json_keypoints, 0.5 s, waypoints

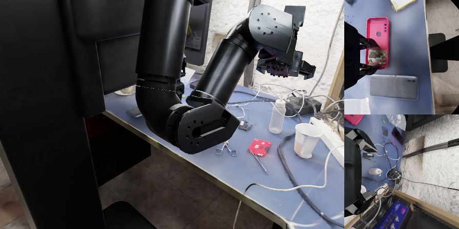R 354 -340 233, 78 18 -59, 25 -97 3, 107. L 245 16 15, 0 -1 -100, 9 100 -1, 46. Camera -393 -602 516, 62 60 -51, 70 -72 0
{"right": {"points": [259.7, -362.6, 304.4, 337.9, -279.3, 231.2, 369.9, -401.7, 235.6]}, "left": {"points": [244.4, 16.9, 135.0, 247.7, 49.1, 14.8, 241.5, -16.6, 15.2]}}

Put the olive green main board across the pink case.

{"right": {"points": [246.2, -360.1, 288.5, 306.0, -273.7, 209.4, 354.5, -369.8, 214.5]}, "left": {"points": [243.6, 16.9, 141.3, 247.2, 56.4, 21.1, 239.7, -24.3, 21.6]}}
